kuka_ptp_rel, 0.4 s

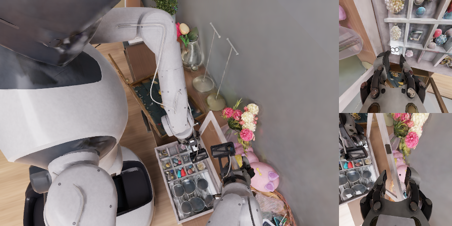R joints -19 -11 6 -114 -53 -24 13, 431 -207 236, 48 60 -64, 87 -23 43, 51. L joints 168 103 -127 -86 -2 15 -36, 354 -15 52, 29 0 -96, -96 0 -29, 23. Camera 140 -361 978, 16 48 -86, 95 -31 0

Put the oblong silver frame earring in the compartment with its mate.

R: GRIP(49.6)
L: PTP_REL {A1 -8.06, A2 -11.88, A3 4.14, A4 -15.55, A5 2.64, A6 1.50, A7 4.93}
L: GRIP(23.2)
